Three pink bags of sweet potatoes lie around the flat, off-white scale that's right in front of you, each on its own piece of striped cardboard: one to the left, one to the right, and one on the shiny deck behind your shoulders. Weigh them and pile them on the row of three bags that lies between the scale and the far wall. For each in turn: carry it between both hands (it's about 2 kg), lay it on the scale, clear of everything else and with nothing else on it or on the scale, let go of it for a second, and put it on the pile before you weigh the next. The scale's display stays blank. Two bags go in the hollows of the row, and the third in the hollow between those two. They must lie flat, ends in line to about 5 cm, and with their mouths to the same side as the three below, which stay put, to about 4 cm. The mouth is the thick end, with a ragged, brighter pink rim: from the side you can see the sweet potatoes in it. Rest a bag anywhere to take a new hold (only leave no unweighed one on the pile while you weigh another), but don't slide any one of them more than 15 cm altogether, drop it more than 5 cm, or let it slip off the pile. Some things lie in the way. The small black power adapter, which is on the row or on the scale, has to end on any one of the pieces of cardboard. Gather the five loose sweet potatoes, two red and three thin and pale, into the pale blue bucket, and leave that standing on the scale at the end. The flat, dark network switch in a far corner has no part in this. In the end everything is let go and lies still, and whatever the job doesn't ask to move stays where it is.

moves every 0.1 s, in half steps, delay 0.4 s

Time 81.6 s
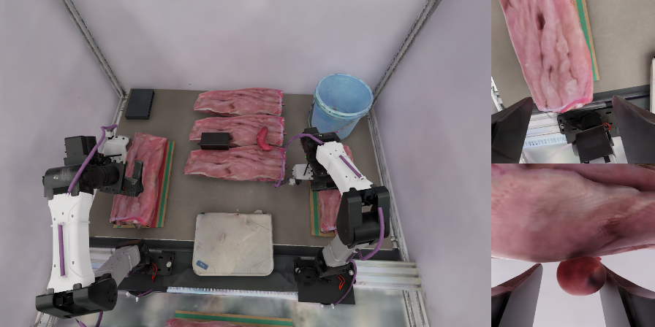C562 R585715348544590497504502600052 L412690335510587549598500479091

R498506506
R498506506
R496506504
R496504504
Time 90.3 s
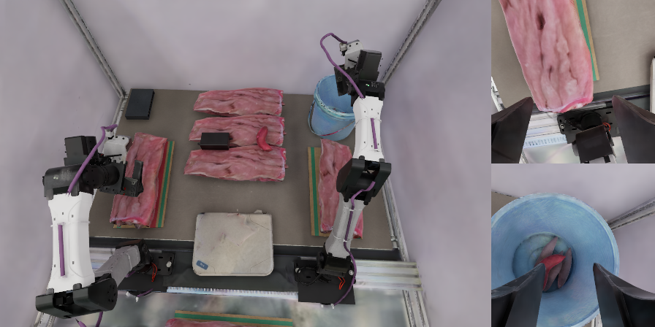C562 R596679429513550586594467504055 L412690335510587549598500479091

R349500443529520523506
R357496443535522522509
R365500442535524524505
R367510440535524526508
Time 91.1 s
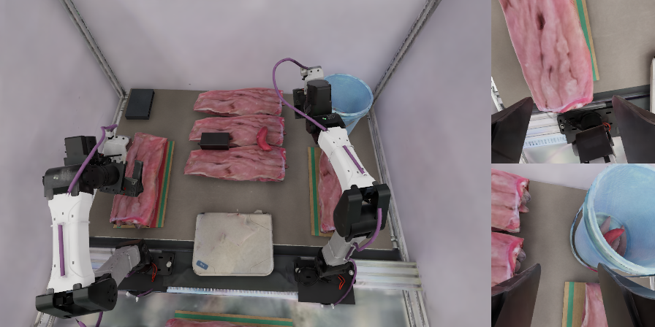C562 R553689405512546588598480497066 L412690335510587549598500479091

R371530432535514528500
R406538450527514523500
R438542467521514517500
R480524493517516513500
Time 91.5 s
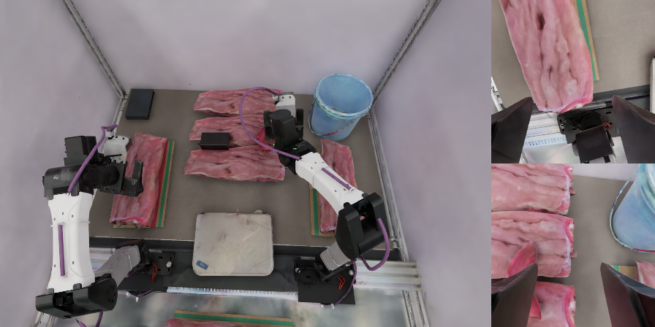C562 R528696390509538592599489494072 L412690335510587549598500479091

R498518508510516510500
R503512512506514506500
R499514512504510504500
R498518510502510502500
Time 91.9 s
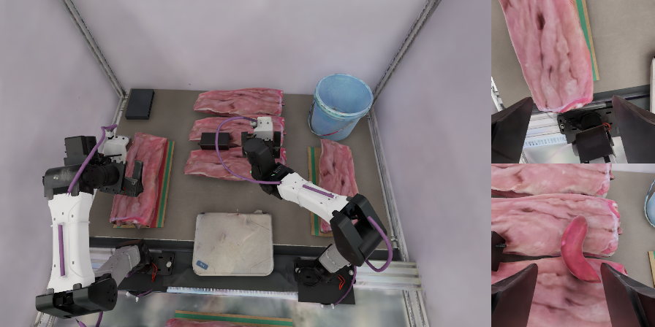C562 R515702381505531595600496496072 L412690335510587549598500479091

R496518510502508502500
R496518508502506502500
R498510504
hold
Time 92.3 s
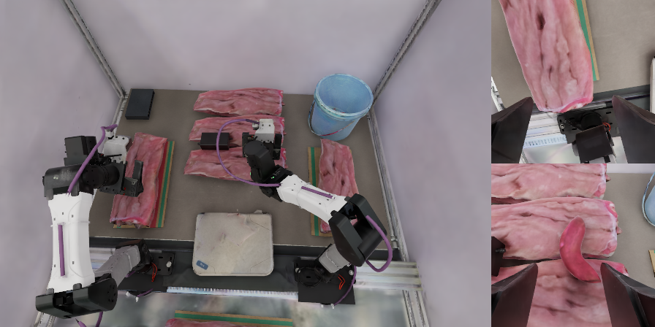C562 R515702381508528596600499492072 L412690335510587549598500479091

hold
hold
R500504498
hold
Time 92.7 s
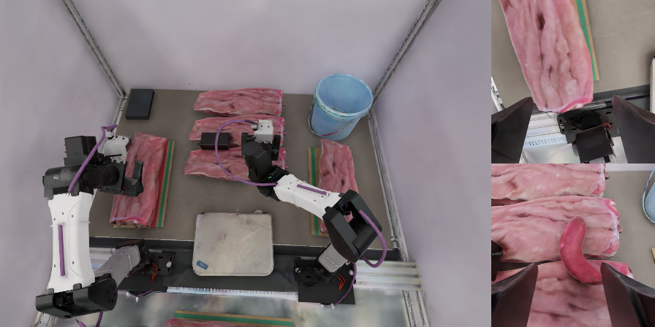C562 R515704383511527596599500489072 L412690335510587549598500479091

hold
hold
R493506516502492502500
R485510531506486504500
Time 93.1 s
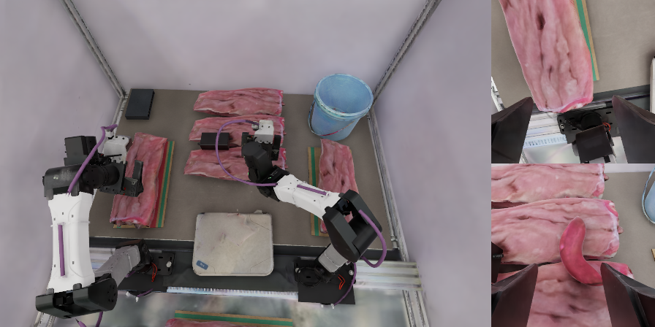C562 R515704383511526596599500489072 L412690335510587549598500479091

R494534548506486504500
R509558560504488500500
R519570555500494496500
R514568545498496494500
R501540528500494496500
R495526514498494498500
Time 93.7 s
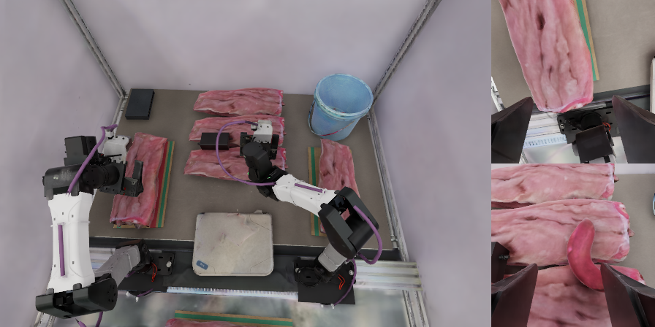C562 R514708387506525597600502493072 L412690335510587549598500479091

R494522506496492498460
R496522502494492498460
R494522502494492498460
R492526498492492498463
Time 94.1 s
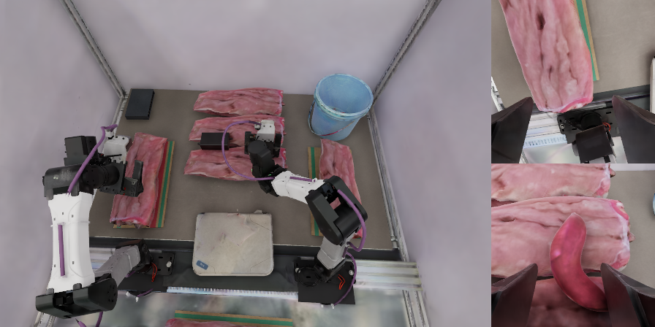C562 R517715392509524597600500491072 L412690335510587549598500479091

R492526498492492498463
R492526498492492498463
R494524498492494498490
R492524498492494498490
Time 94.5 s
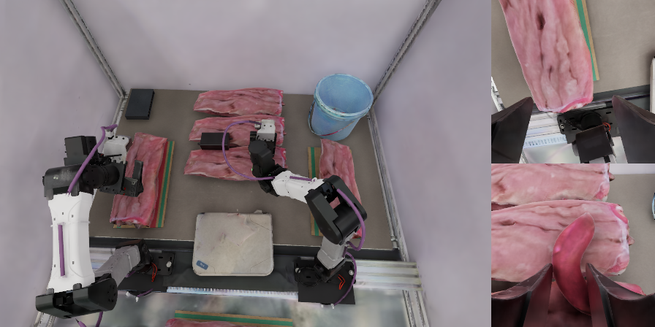C562 R517714393509523597600500491038 L412690335510587549598500479091

R492524498492494498490
R492524498492494498490
R494524498492494498490
R492524498492494498490
R492524498492494498490
R492524496492494498490
R492524498492494498490
R492524498492494498490
R492524498492494498490
R492524498492494498490
R492524498492494498490
R496512498496498498518
R500502500498500500518
R505528488486500495534
R515544477475502489519
R517526469465502490513
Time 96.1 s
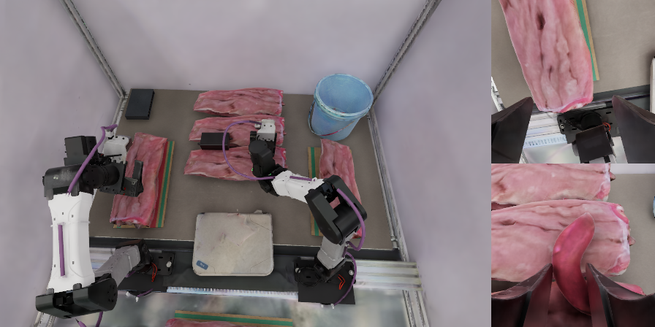C562 R517714393509523597600500491038 L412690335510587549598500479091

R519494469462504494500
R520486455444502493500
R523490437429500489500
R522464453428500493500
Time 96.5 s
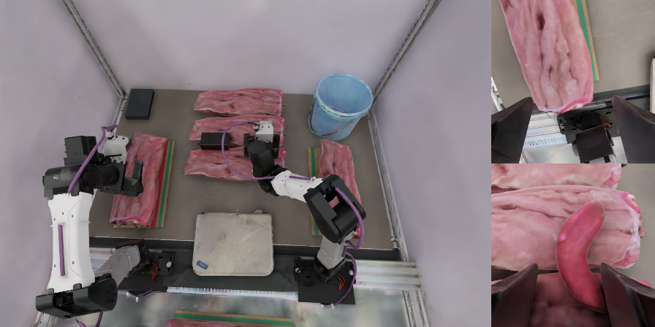C562 R516719391505530595600499495071 L412690335510587549598500479091

R519438471430504499500
R516430493448506502500
R518442509462508502500
R524478493474508495500
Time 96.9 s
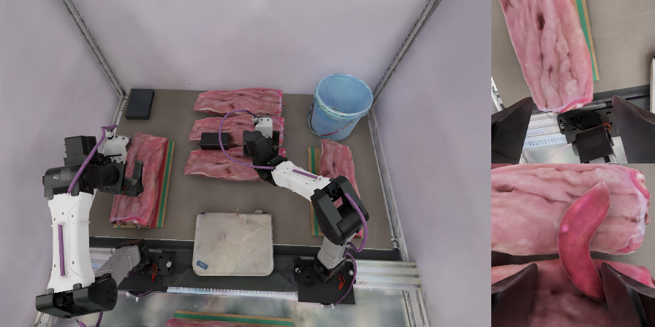C562 R515718387503555583600498498072 L412690335510587549598500479091

R523488487484506493500
R521482489496506492500
R522468499504506496500
R516460509510508498500
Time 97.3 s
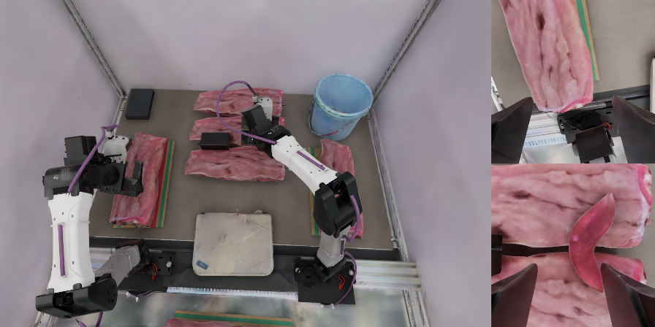C562 R513710390500572569600503498072 L412690335510587549598500479091

R517458513512508497500
R515458513514508497500
R513462513512506497500
R512470507510504498500
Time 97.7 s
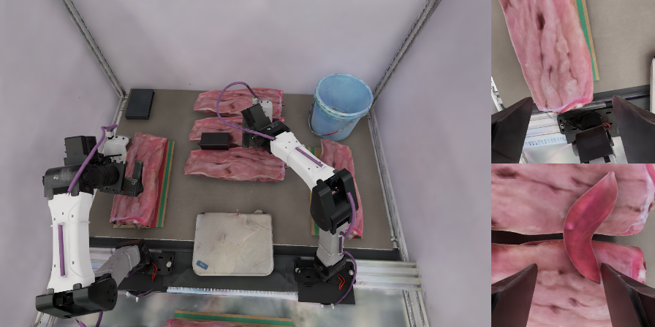C562 R514713386501577563600501498072 L412690335510587549598500479091

R508474506508502500500
R506480502
R502484502
R500492500
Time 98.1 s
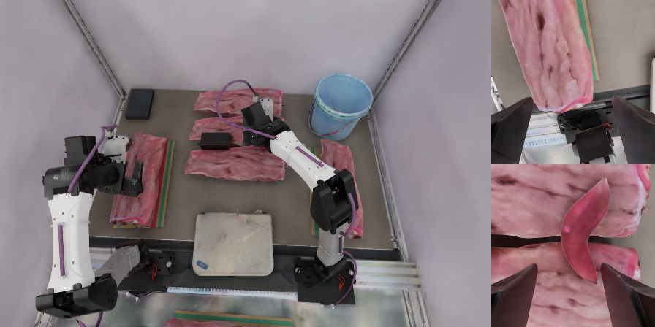C562 R515710388503576565600499496072 L412690335510587549598500479091

hold
R498504502
R498504502
R498504502
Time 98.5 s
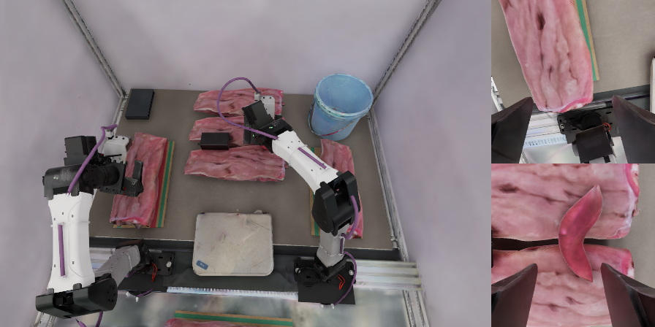C562 R516707388504574568600500495072 L412690335510587549598500479091

R498504502
R498504500
R496504500
R496504500
R496504500
R498504500
R507528472468498500500
R517554441438498497500
R510548498436502505491
R503548556441508513491
R497560564457508512492
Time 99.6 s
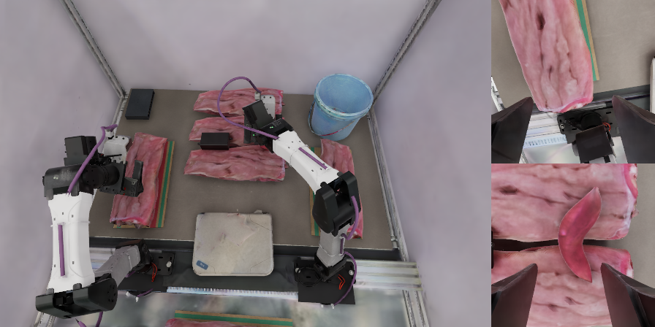C562 R516707388503574568600500495072 L412690335510587549598500479091

R498572536466506508500
R503586476466502500500
R496572464472498497500
R493554470480500499500
